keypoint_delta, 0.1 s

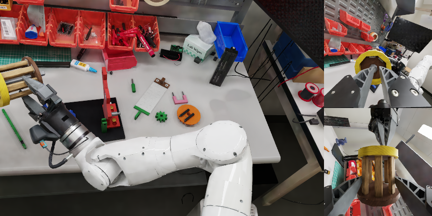R -242 590 466, -78 -33 54, 33 -94 -10, 70. L -322 552 414, 73 18 65, 66 -41 -63, 10. Camera 858, 15 79 60, 98 -18 0

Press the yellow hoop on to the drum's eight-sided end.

R501501502514463496487539504 L485498515496505504505498497
